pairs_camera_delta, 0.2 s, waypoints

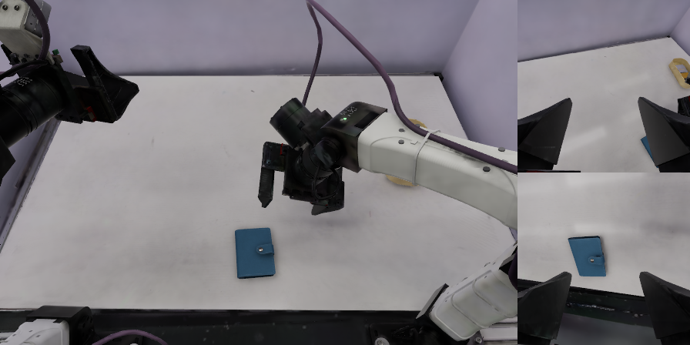R 61 59 678, -19 30 93, 98 16 15, 91. L -232 -135 536, 39 -64 66, 91 17 -36, 92. Camera 705, 0 -59 -80

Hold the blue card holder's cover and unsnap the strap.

R: position x=-47 y=+52 z=+1 rotation rx=-13.0 ry=+3.3 rz=-9.3
